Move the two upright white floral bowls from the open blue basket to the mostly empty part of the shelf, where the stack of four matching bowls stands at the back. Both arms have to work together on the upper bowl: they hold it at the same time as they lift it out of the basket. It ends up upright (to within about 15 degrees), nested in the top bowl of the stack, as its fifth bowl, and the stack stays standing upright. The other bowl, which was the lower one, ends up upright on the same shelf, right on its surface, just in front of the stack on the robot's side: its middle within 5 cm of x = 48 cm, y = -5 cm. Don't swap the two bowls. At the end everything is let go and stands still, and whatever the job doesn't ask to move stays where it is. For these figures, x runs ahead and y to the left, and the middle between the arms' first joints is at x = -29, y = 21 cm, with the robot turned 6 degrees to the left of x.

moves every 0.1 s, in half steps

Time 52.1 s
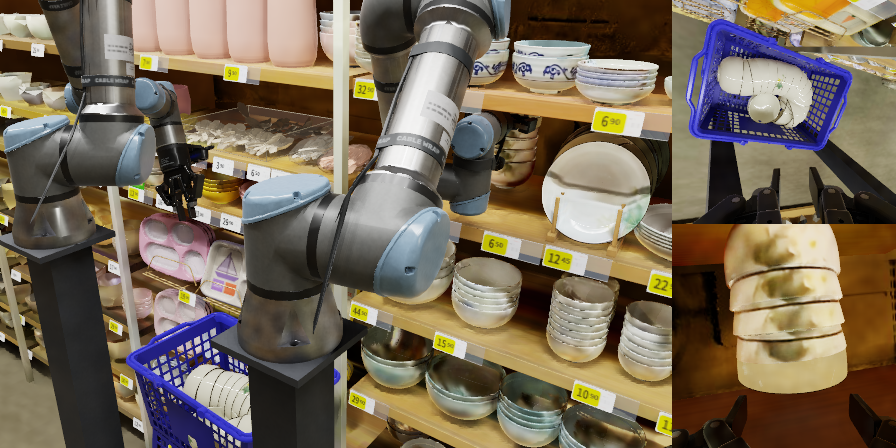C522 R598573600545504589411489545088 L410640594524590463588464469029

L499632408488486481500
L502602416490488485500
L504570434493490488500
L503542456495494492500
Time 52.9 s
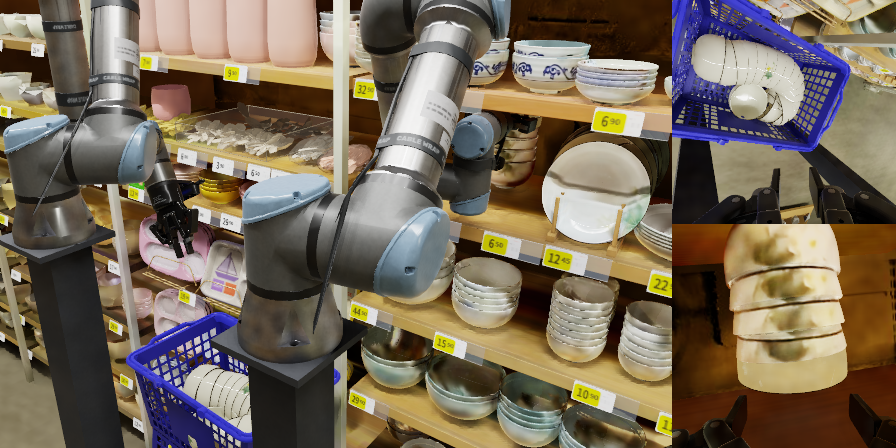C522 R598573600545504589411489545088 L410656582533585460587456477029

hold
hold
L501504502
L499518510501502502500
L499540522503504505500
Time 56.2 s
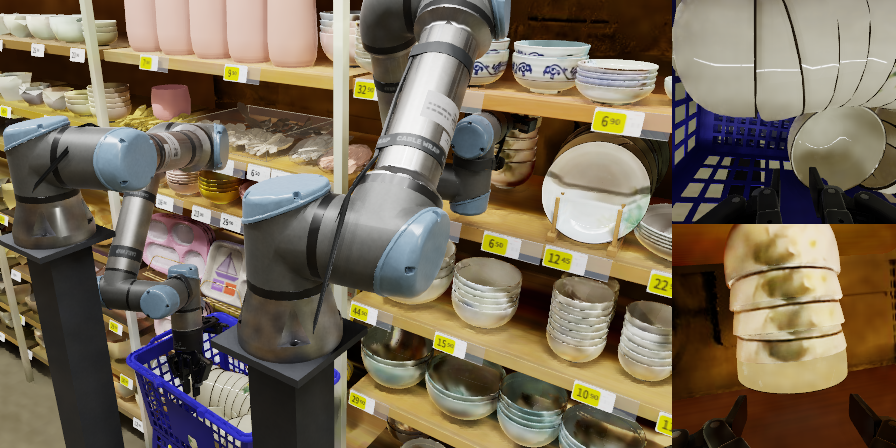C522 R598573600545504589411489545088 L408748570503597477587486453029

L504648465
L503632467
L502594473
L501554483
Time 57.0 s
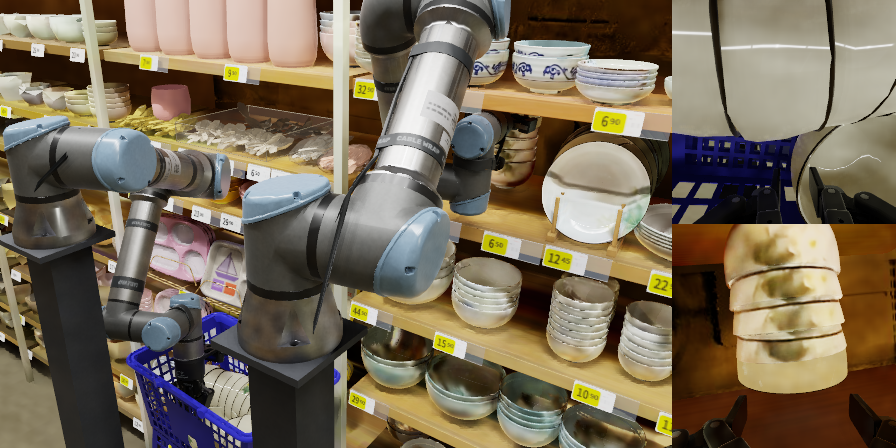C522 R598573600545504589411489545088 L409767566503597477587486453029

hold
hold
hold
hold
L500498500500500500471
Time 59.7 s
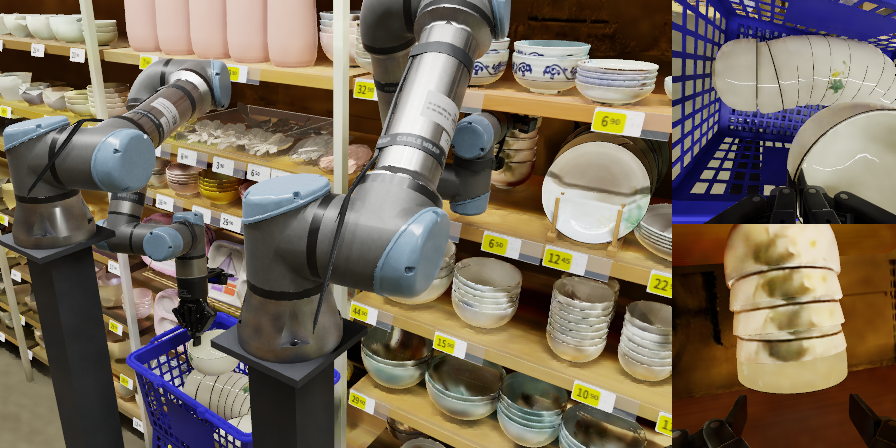C522 R598573600545504589411489545088 L413713577503597476587486452004

L516356525500506500496
L518350524499516498497
L519334526497524499497
L520320528497532499497
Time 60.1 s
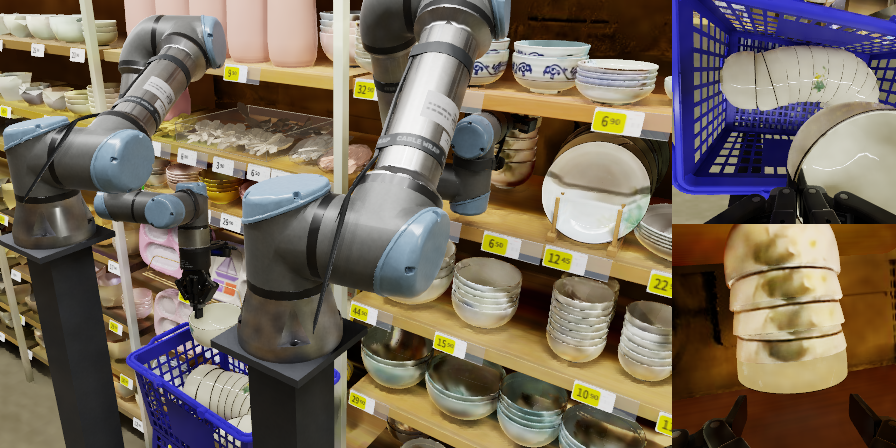C522 R598573600545504589411489545088 L415695581502597475584485448004

L517360520498526501497
L517356520498530501497
L517350520500532500497
L518334522500536500497
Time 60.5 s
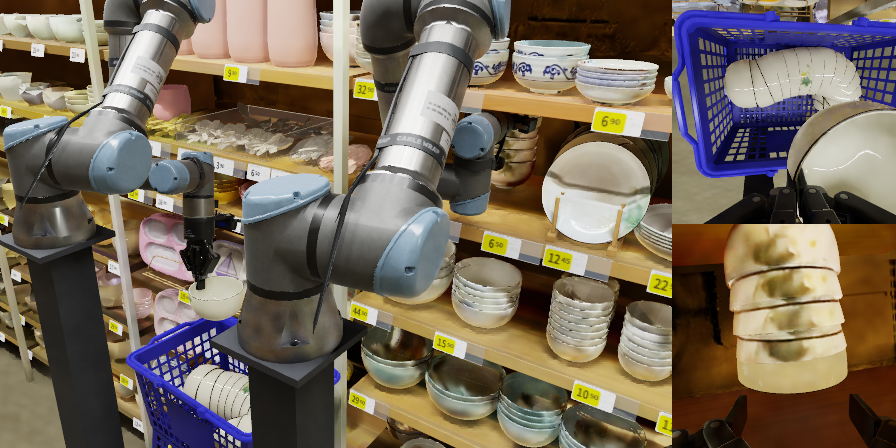C522 R598573600545504589411489545088 L416679583499597475578485439004

L519318523500538500497
L515358517500530500497
L515352517500532500497
L514348519502532499497
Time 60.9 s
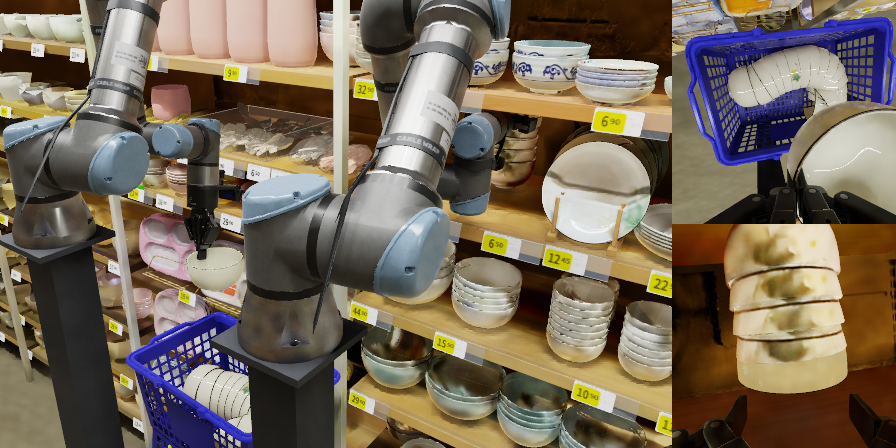C522 R598573600545504589411489545088 L418658586495597475567485428004

L515332521502536499497
L517318520502538499497
L512356516502530499497
L514350515502530499497
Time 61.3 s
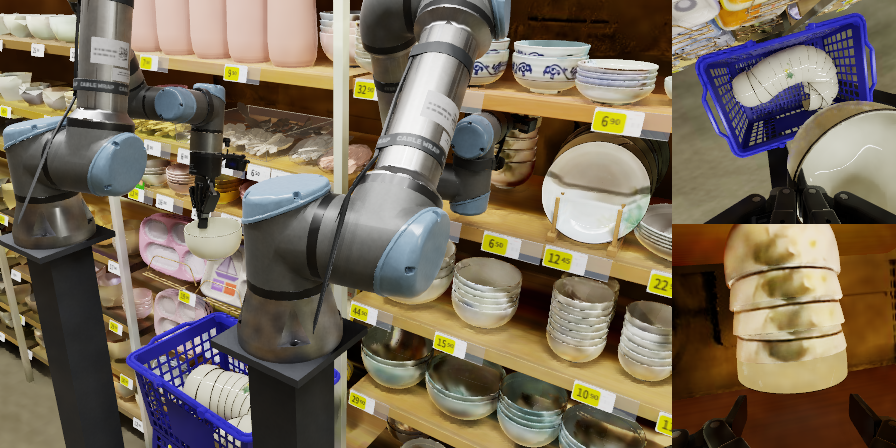C522 R598573600545504589411489545088 L420638588491597476556485419004

L513350513502530499497
L512338516502532499497
L511348514502530499497
L510362513502526499497
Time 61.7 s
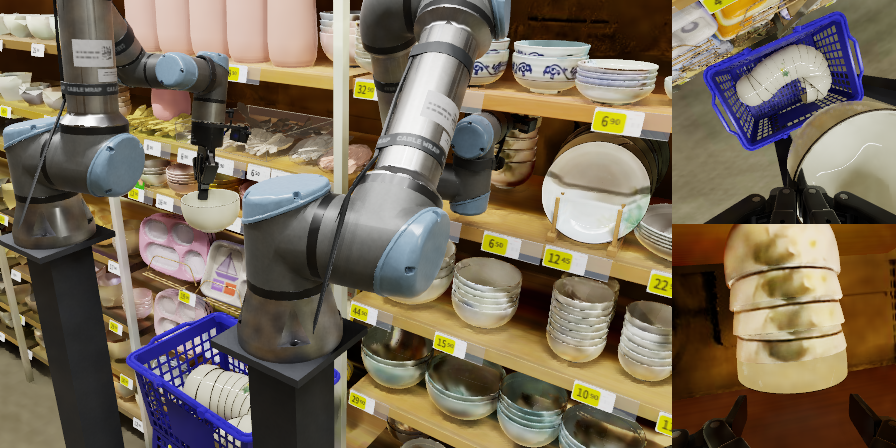C522 R598573600545504589411489545088 L421621589489597478546485412004

L508400509502520499497
L506434506502512499497
L505462504502508499497
L504480502
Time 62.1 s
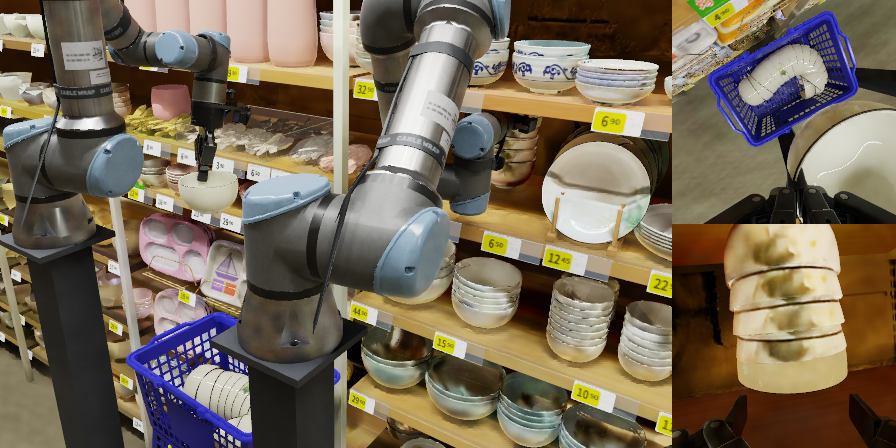C522 R598573600545504589411489545088 L422611590488597479540485410004

L502490503
L502494503
L502498503
hold
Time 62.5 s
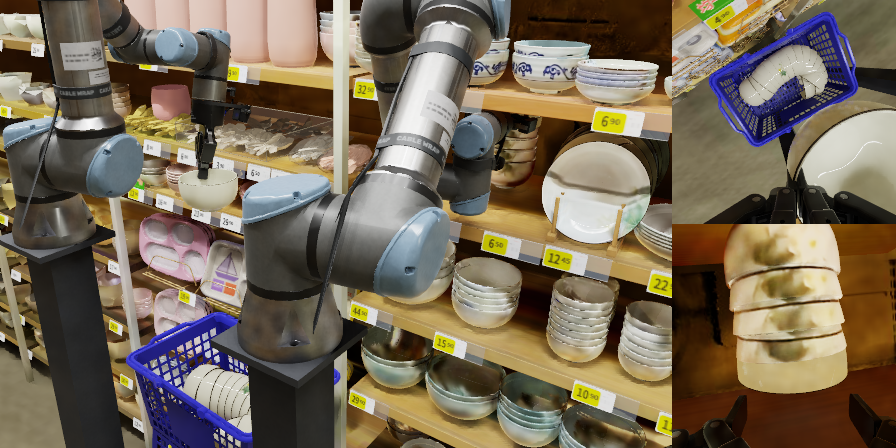C522 R598573600545504589411489545088 L422610590488597479539485409004

hold
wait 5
R483502499
R438512499496490500500
R369524494490480499500
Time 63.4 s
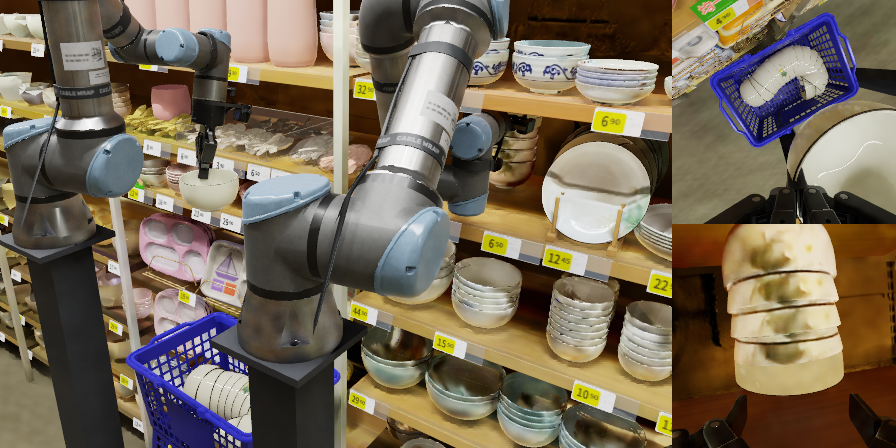C522 R596574600544504590411489544088 L422610590488597479539486409004

R291532482485466498500
R221538462479454497500
R265532463483462496500
R233532435481454496500
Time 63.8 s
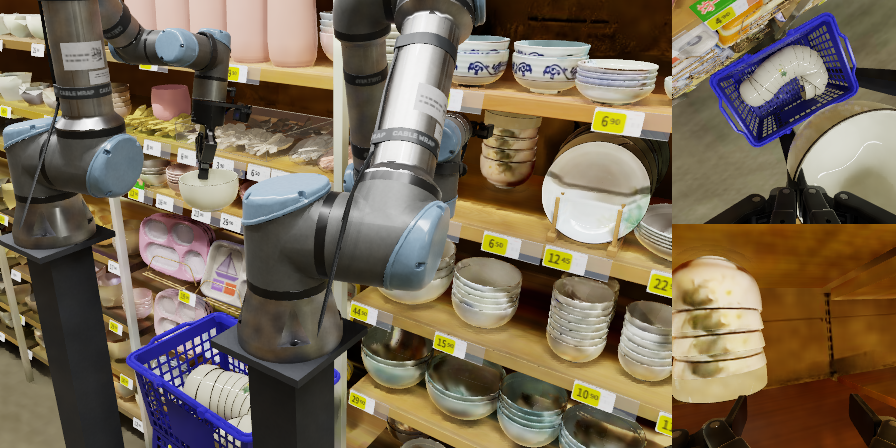C522 R572578598532510594406492533088 L422610590488597479539486409004

R305522445486466497500
R273522415483458496500
R252520386480452494500
R299514401483460496500
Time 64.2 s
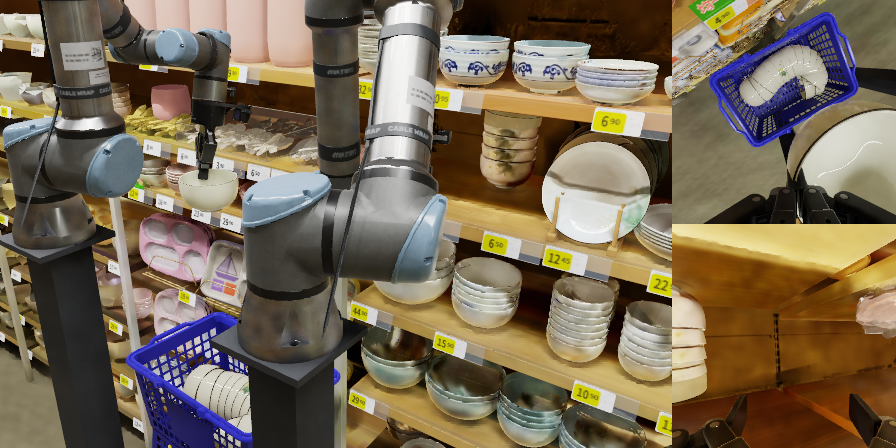C522 R542582588514517597401496515088 L422610590488597479539485409004

R290510379482456494500
R305506369484458493500
R322502366484460493500
R358500386487466494500
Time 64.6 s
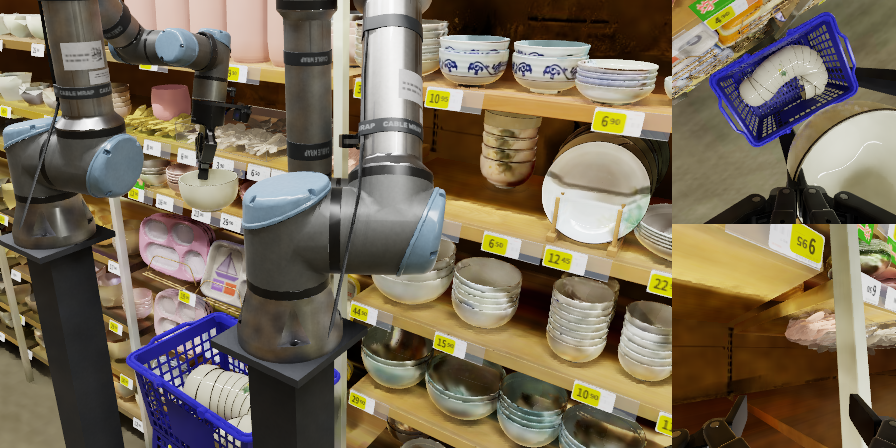C522 R518583573497524597400499498088 L422610590488597479539485409004

R406498417492476495500
R445498449495486496500
R471498473499492498500
R485498488
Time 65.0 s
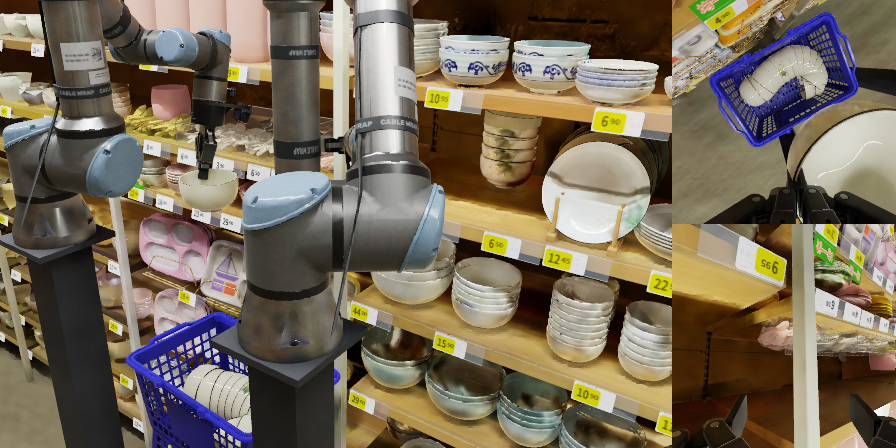C522 R509583566490527596401500490088 L422610590488597479539485409004

R494498494
R496498498
hold
hold
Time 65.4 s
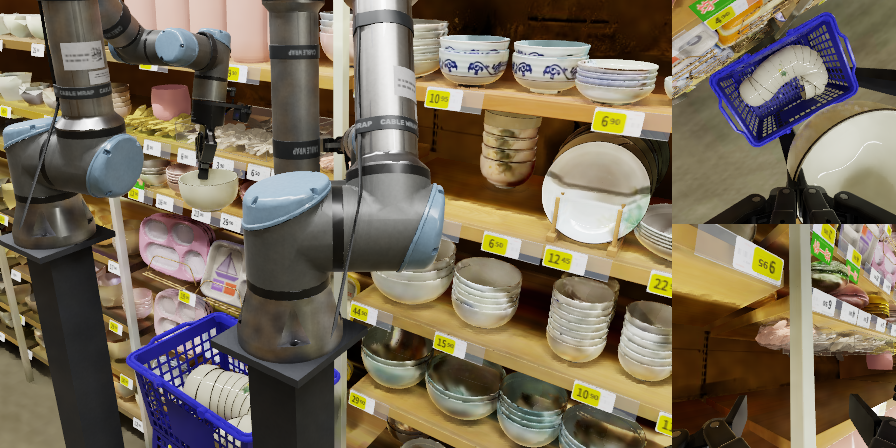C522 R508583565490527596401500489088 L422610590488597479539486409004

hold
R489502505497498499500
R451508516496490498500
R397518531492478495500
R333528543489464490500
R267538546489452486500
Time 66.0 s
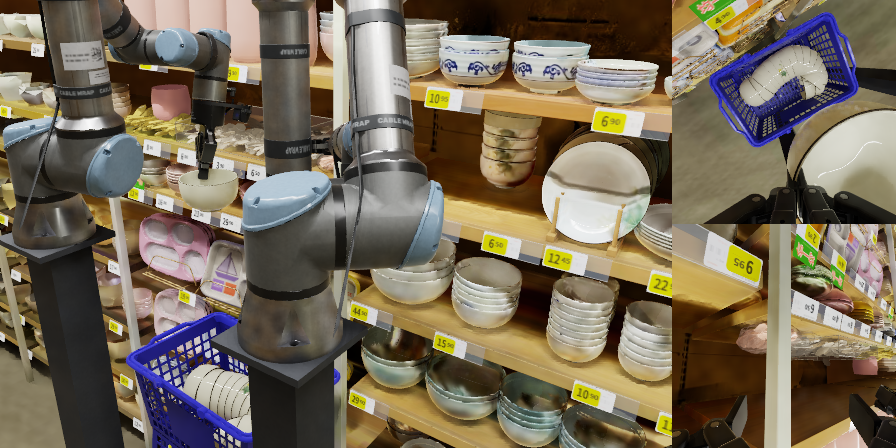C522 R498585568482530594402502481088 L422610590488597479539486409004

R303532536490460487500
R263538525490452485500
R234542508489446483500
R282534502493456485500
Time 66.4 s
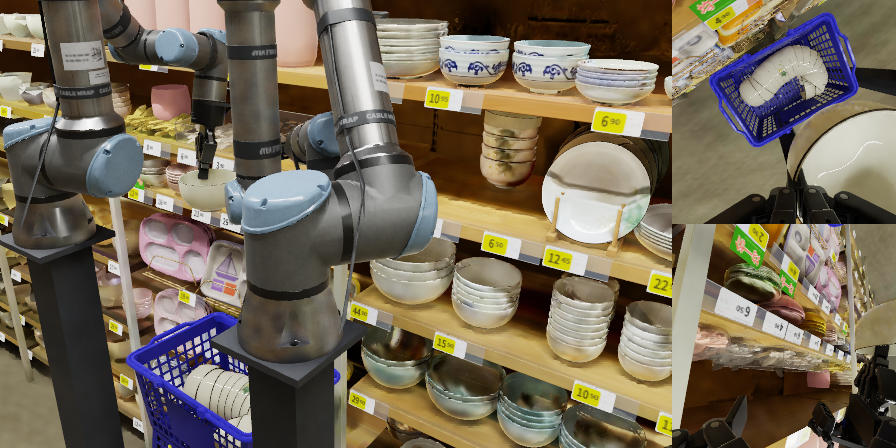C522 R470590572466535587408506462088 L422610590488597479539486409004

R254540484492452484500
R247540465493450481500
R300534467495460484500
R297534454495460484500
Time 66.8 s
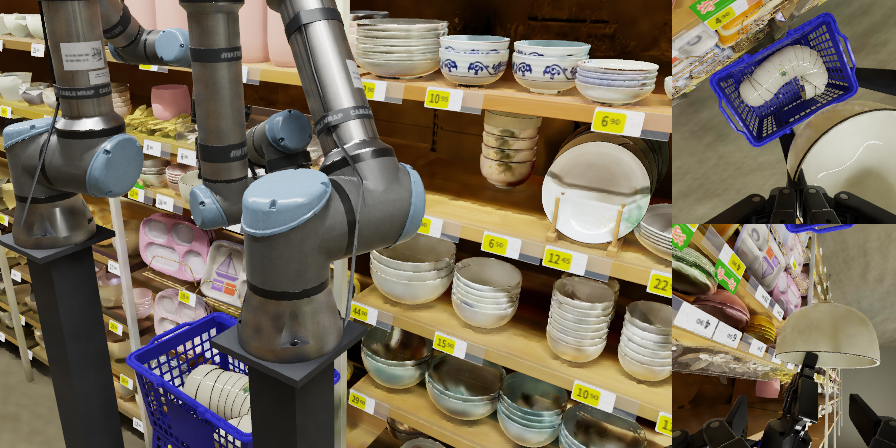C522 R441594569453541578418511444088 L422610590488597479539486409004

R321528451496464486500
R352524456497470488500
R394518467499478491500
R435510479499486494500
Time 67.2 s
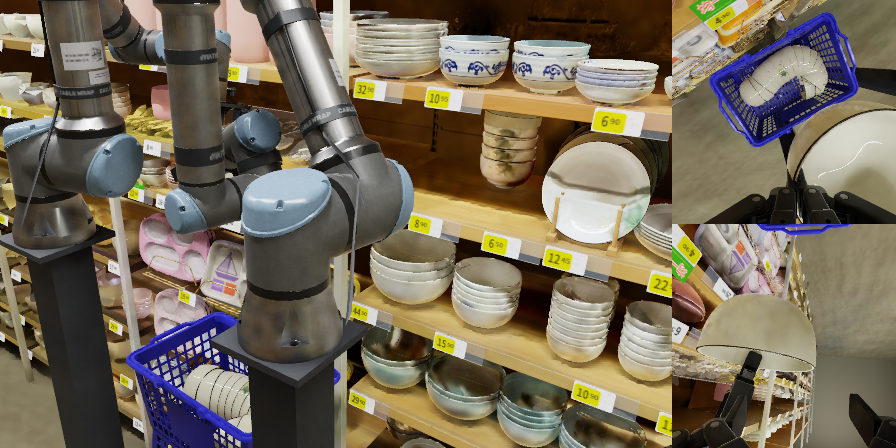C522 R423597564445544571426514434088 L422610590488597479539486409004

R465506489501492497500
R483504496
R493502500
hold
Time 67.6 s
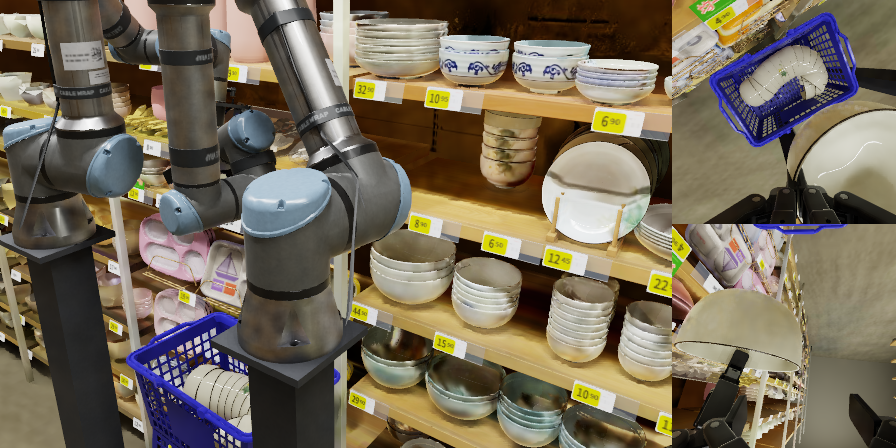C522 R420598563444545569428515432088 L422610590488597479539486409004

hold
hold
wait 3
R498506504500502500460
R494512509500502500460
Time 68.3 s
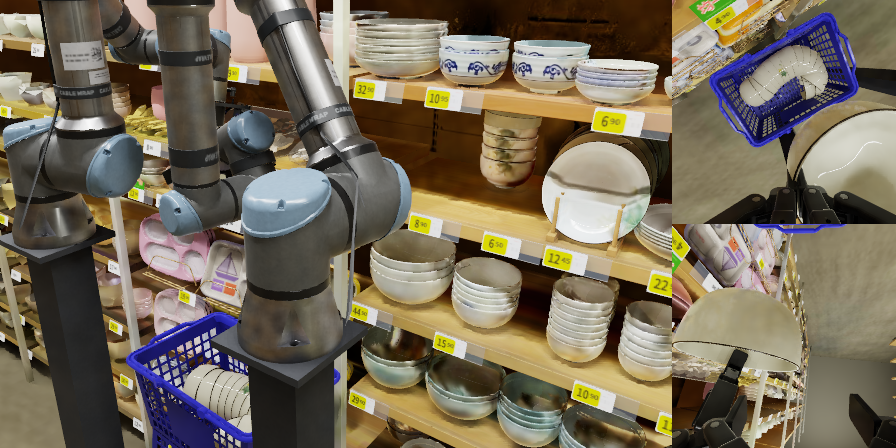C522 R420598563444544570428515432088 L422610590488597479539486409004

R491518513500502500460
R487520513
R485520514500500500460
R487520513500500500470
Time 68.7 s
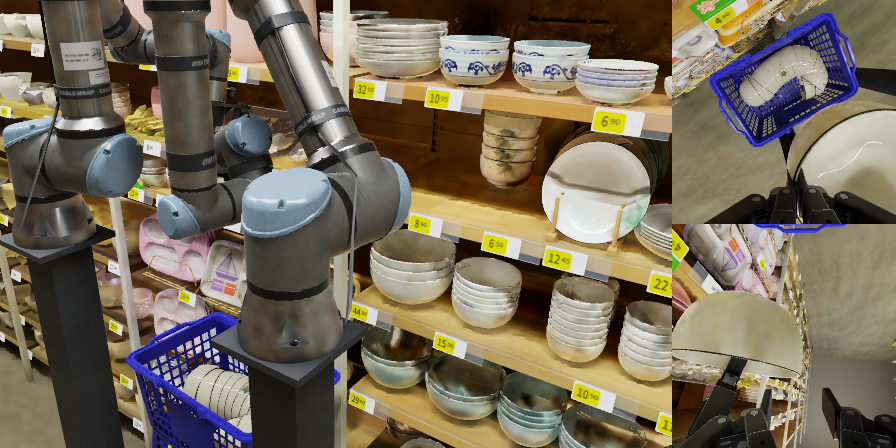C522 R419600564444544570428515432048 L422610590488597479539486409004

R489516512500500500482
R490514511500500500482
R492514510500500500493
R492514510
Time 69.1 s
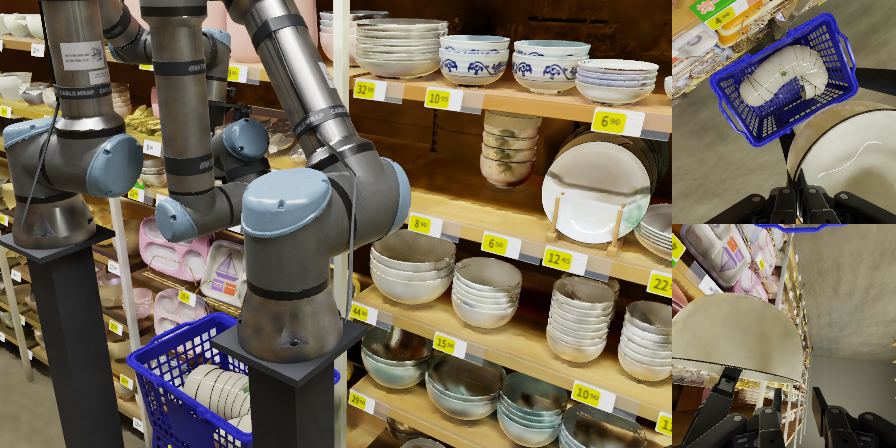C522 R417602566444544570428515432030 L422610590488597479539486409004

R493512507
R493512507
R493510507
R494510506
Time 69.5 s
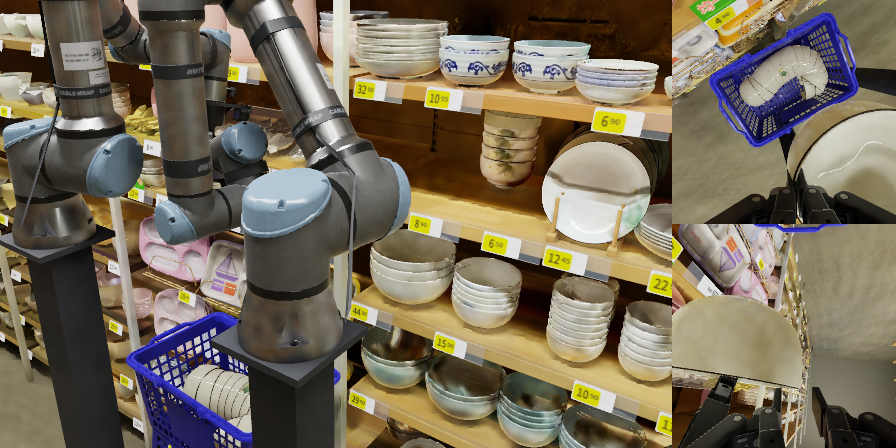C522 R416603567444544570428515432030 L422610590488597479539486409004

R494508506
R496508505
R496508505
R496506505
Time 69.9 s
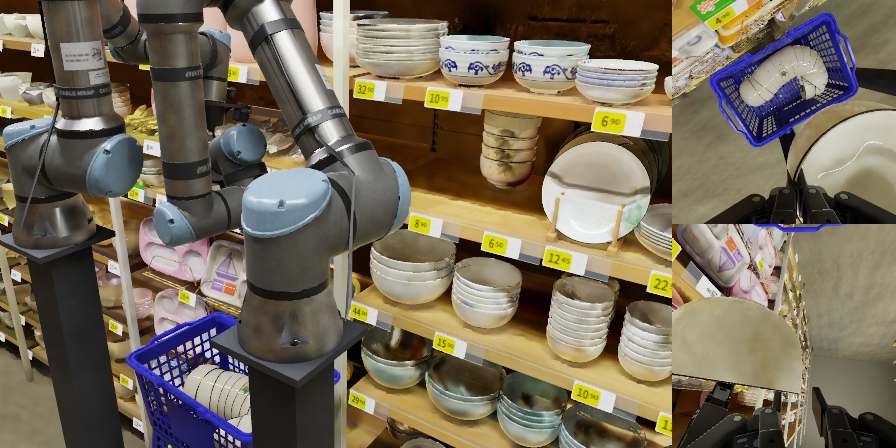C522 R416604567444544570428515432030 L422610590488597479539486409004

R496506505
R496506505
R496506505
R498506504
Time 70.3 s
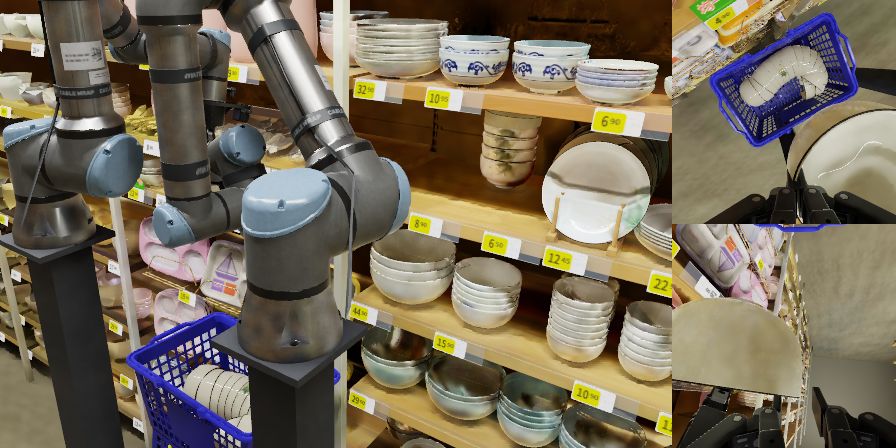C522 R415605568444544570428515432030 L422610590488597479539486409004

R498506504
R498506504
R498506504
R498504504500500500470
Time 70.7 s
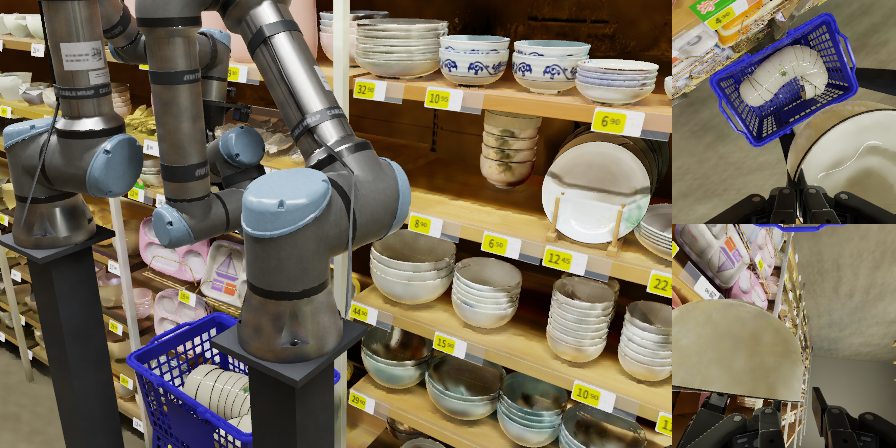C522 R415606568444544570428515432030 L422610590488597479539486409004

R498504501500500500470
R498502501500500500470
hold
R500500500499500498483
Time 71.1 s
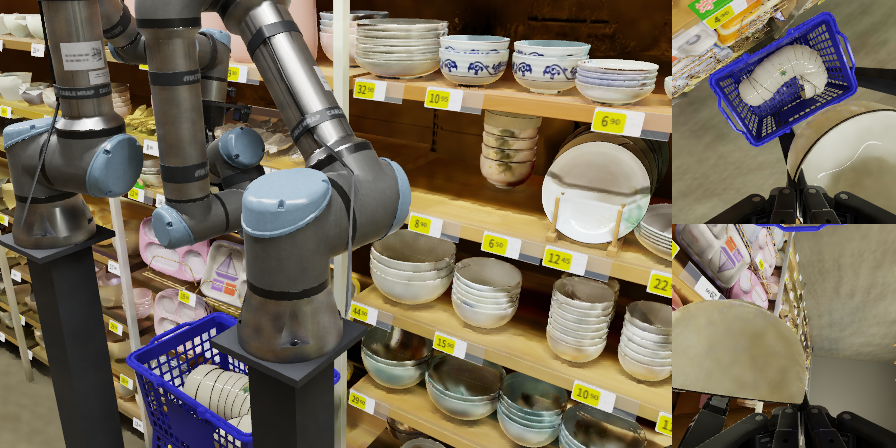C522 R415606569444544570428515433004 L422610590488597479539485409004

hold
hold
hold
hold
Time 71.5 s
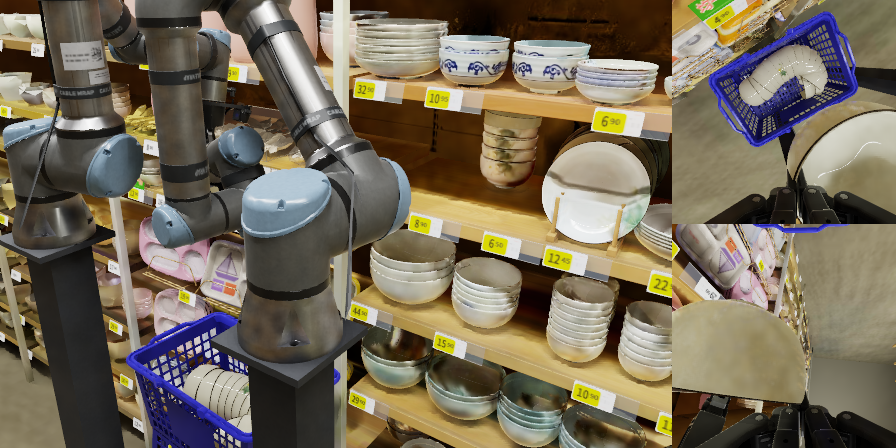C522 R415606569444545570428515433004 L422610590488597479539485409004

L501498502500500500525
L501498502500500500525
L501498502500500500525
L501498502500500500525
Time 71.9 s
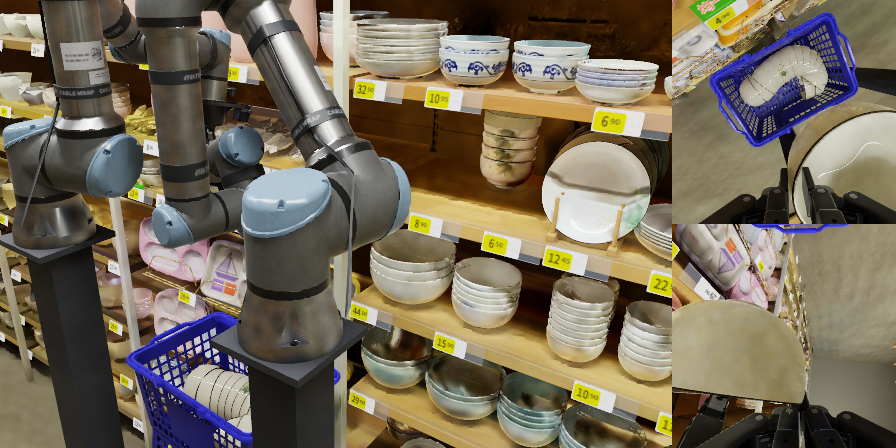C522 R415606569444545570428515433004 L422610590488597479539485409022

L502484503500500500513
L503470505
L506448510
L508430514
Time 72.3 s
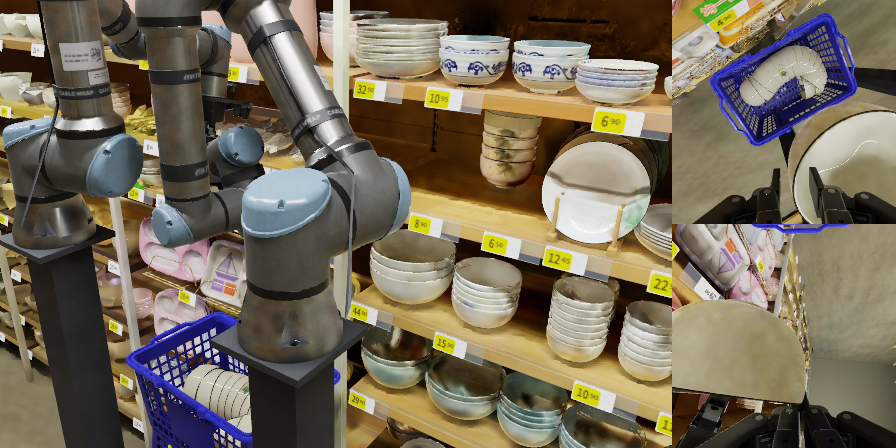C522 R415606569444545570428515432004 L423607591488597479539485409029

L510424515
L510426515
L506444510
L504462507
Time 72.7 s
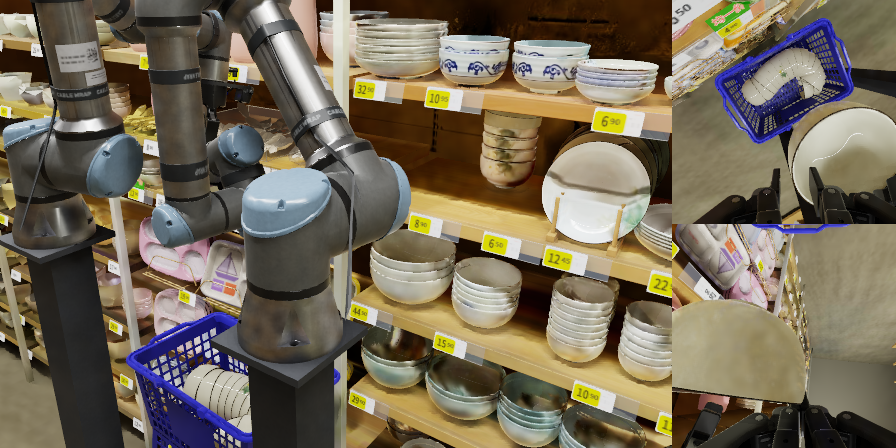C522 R415606569444545570428515432004 L423599593488597479539485409029

L502478503
L503490501
L502494499
hold
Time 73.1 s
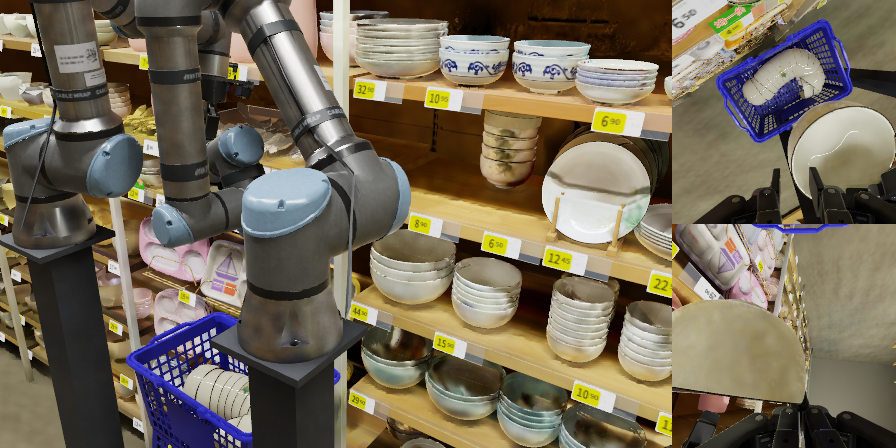C522 R415606569444545570428515432004 L424597593488597479539485409029

hold
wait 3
R523494502498502501497
R581480506495512503497
R668460501489524505497
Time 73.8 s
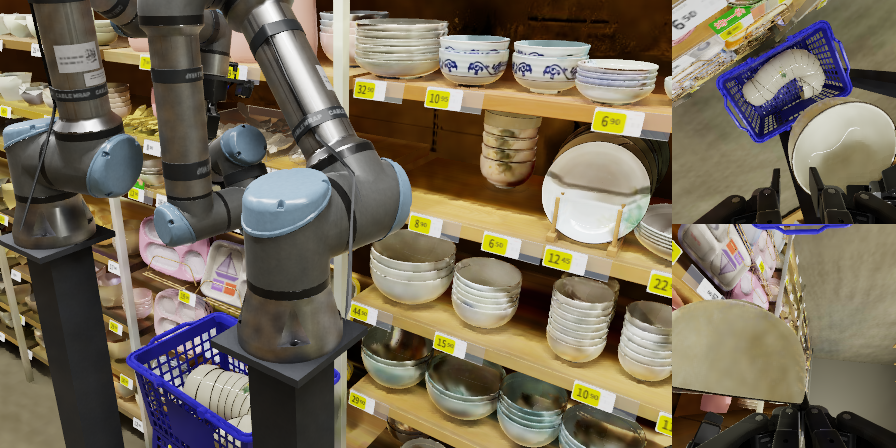C522 R418605569445545570427515433004 L424597593488597479539486409029

R757440486483538506497
R726448484484532505497
R769442452479540508497
R701460455485530507497
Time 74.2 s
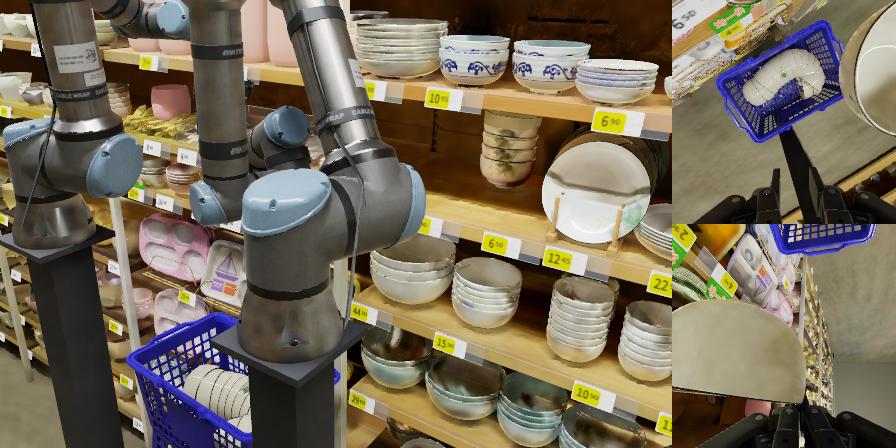C522 R443599568453549574419510442004 L424597593488597479539486409029

R733458423482538509497
R741460395481542512497
R693468408485534510497
R678474396486534511497
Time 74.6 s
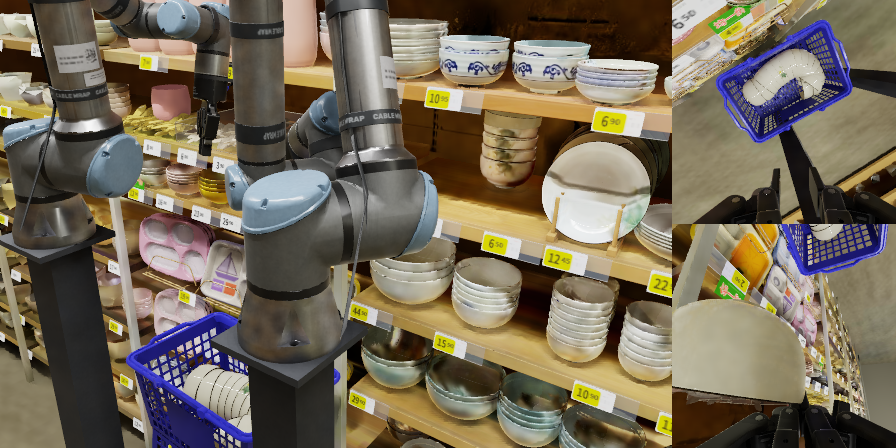C522 R473594558464553577410502456004 L424597593488597479539486409029

R635482411489526509497
R592488433493518507497
R558492457496512505497
R530496476498506504497
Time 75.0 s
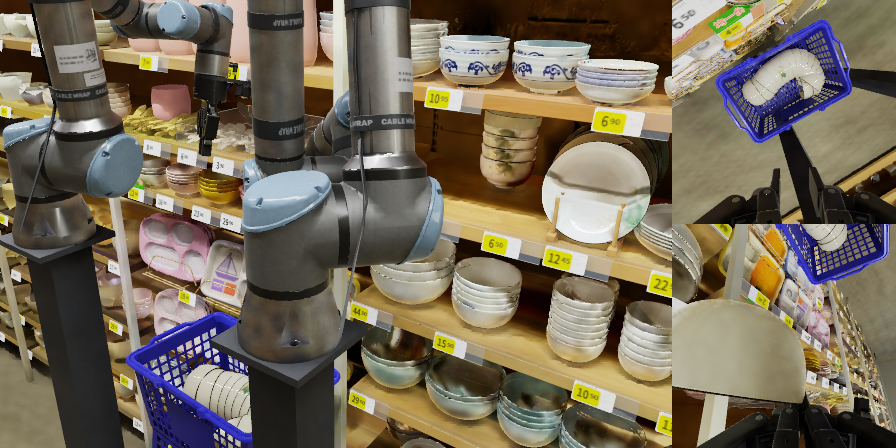C522 R486592549469555578407498464004 L424597593488597479539485409029

R514498489
R506500494
R502500496
hold
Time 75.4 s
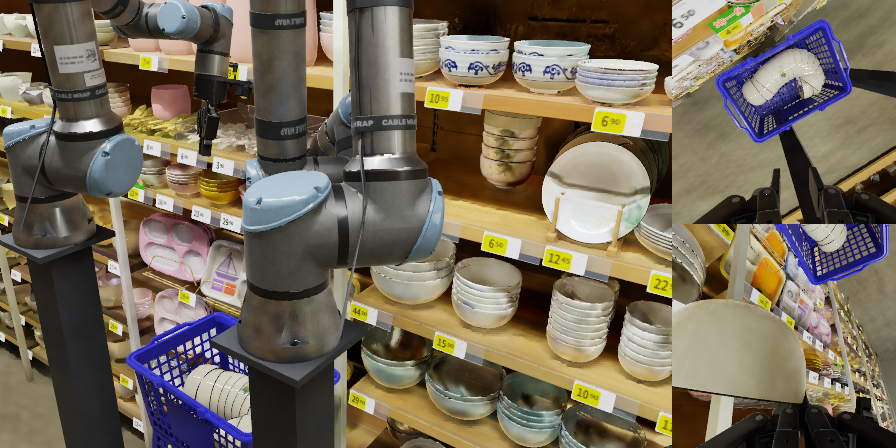C522 R487592548469555578406497465004 L424597593488597479539485409029

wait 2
R515500517501506497497
R557502561504520495497
R626508619506540491497
R712516674509562485497
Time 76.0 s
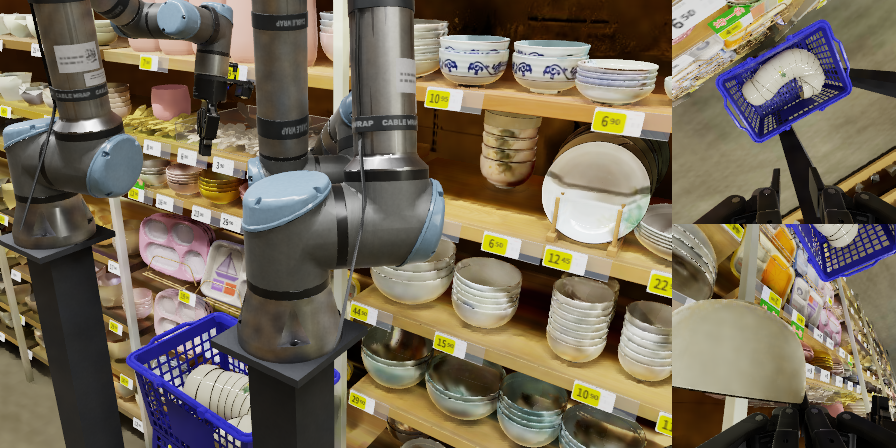C522 R493592554476554581404499472004 L424597593488597479539485409029

R690514650509556487497
R762520667508570483497
R705516617506552487497
R773524624507566484497
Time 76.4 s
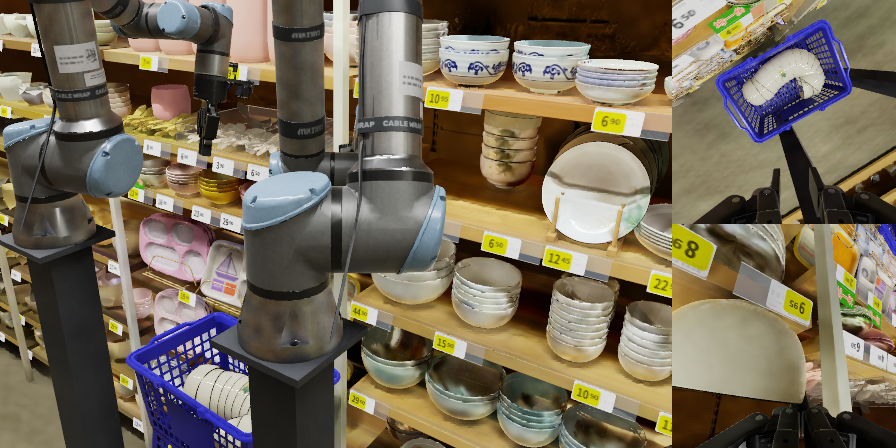C522 R520594573501552586400505498004 L424597593488597479539485409029

R715520588506550487497
R777526584507562484497
R715520557505548490497
R759526548506556487497
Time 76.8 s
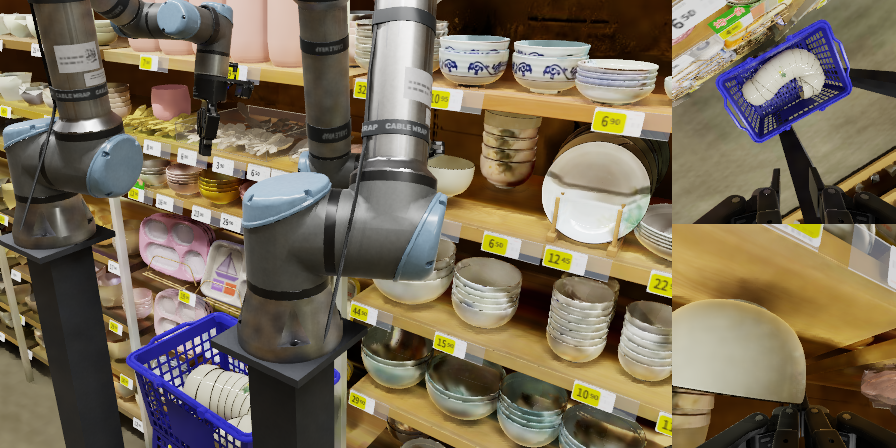C522 R546596583521549585402510519003 L424597593488597479539485409029

R764526531506556487497
R710522520504546491497
R675520509502538492497
R613514503501524494497
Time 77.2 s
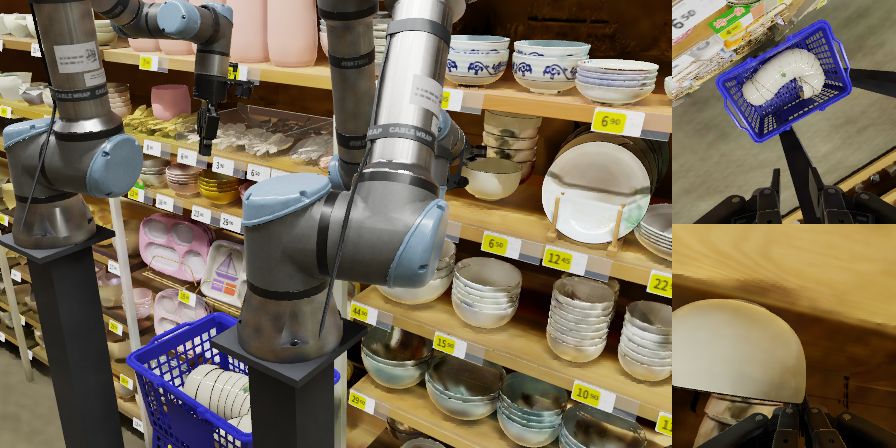C522 R575599586542545579409514540003 L424597593488597479539485409029

R567510501500514496497
R536506501501508497497
R517504501
R508504502
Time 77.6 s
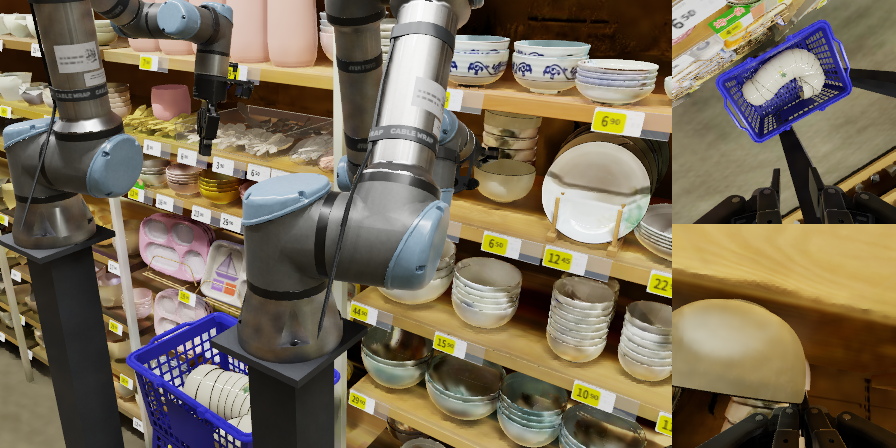C522 R581599586546545577412515544003 L424597593488597479539485409029

R506502501
R503502501
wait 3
R498502501
R498504501
R499506503
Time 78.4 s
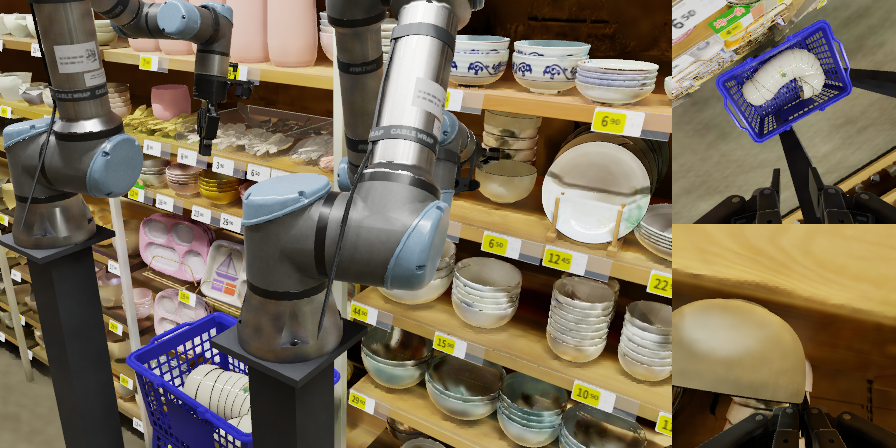C522 R582600586547544577412515545003 L424597593488597479539485409029

R499506503
R501506502
R501506502
R501506502
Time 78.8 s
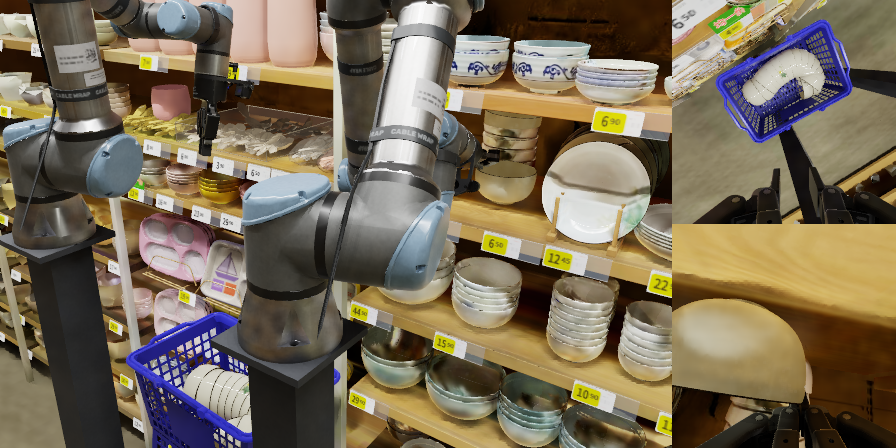C522 R582601587546544577412515545003 L424597593488597479539485409029

R501506502
R501506502
R501508502
R501508502
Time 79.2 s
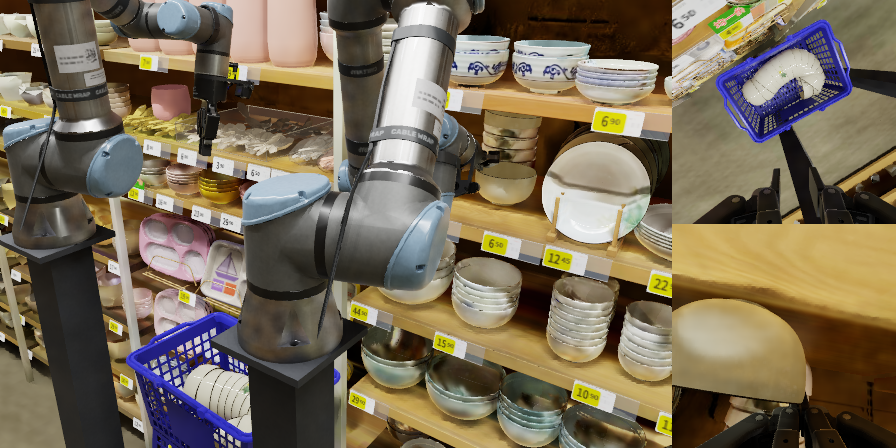C522 R582601587546544577412515545003 L424597593488597479539485409029

R501506502
R501506502
R501506502
R501506502
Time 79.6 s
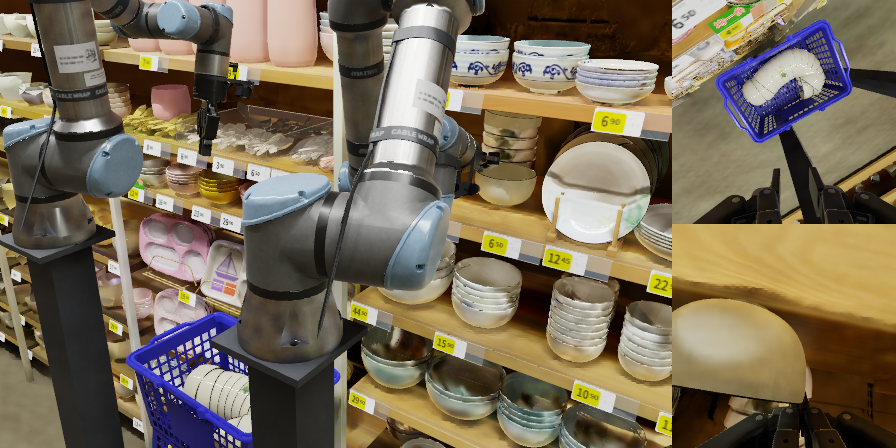C522 R582602587546544577412515545003 L424597593488597479539485409029

R501508502
R501508502
R501506502
R501506502
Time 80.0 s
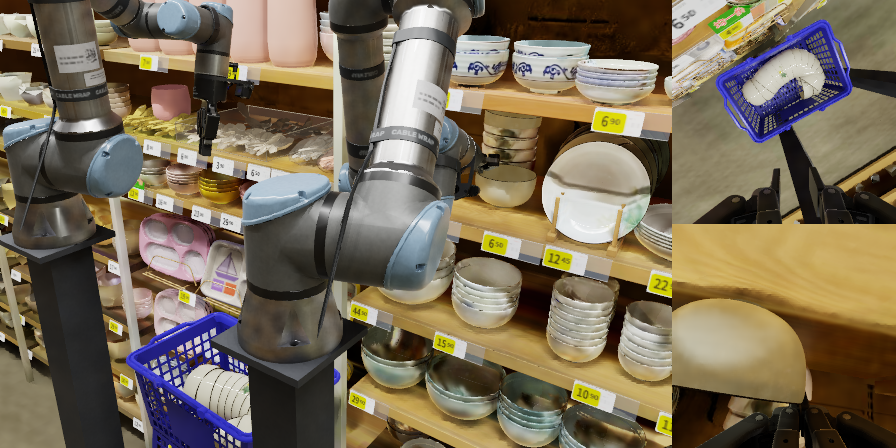C522 R583603587546544577412515545003 L424597593488597479539485409029

R501506502
R501506502
R503508501
R500500500
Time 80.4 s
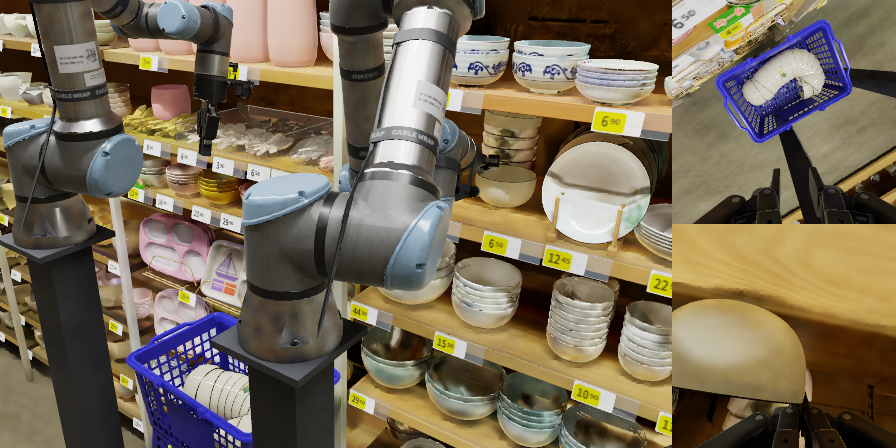C522 R583604588546544577412515545003 L424597593488597479539485409029

hold
hold
hold
R500500500500500500525
R500500500500500500525
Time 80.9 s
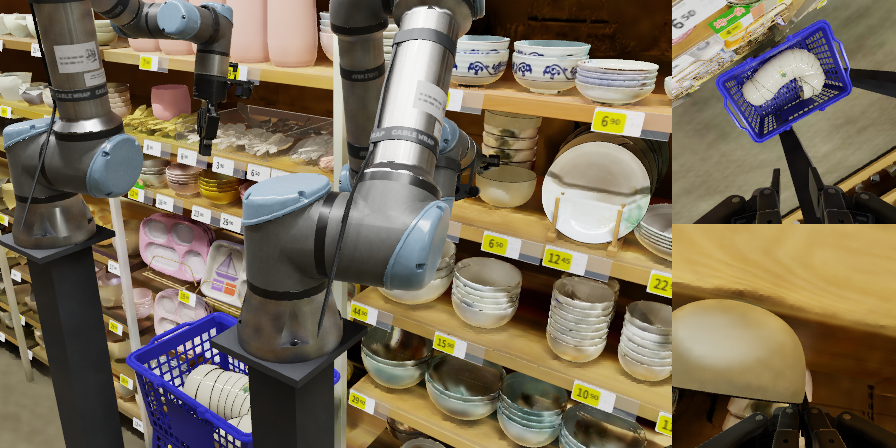C522 R583604588546544577412515545003 L424597593488597479539485409029

R500498500500500500525
R500498500500500500525
R498492497500500500513
R496484493
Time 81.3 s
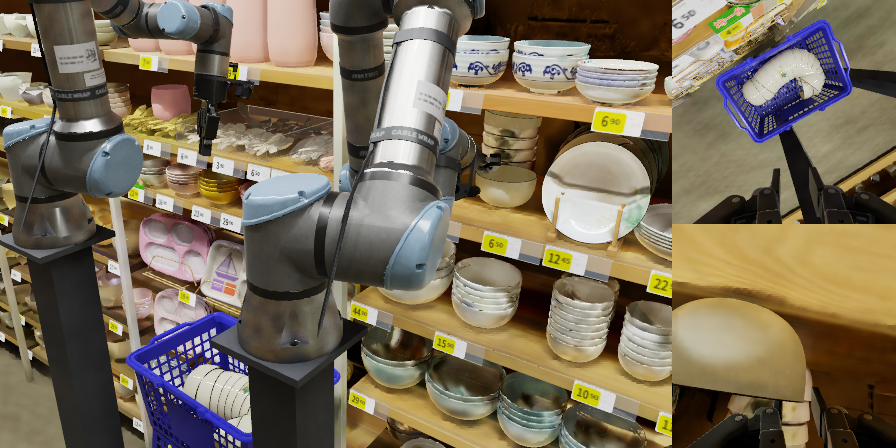C522 R583603587546544577412515545029 L424597593488597479539485409029

R491474482
R486464473
R485468472
R485472472
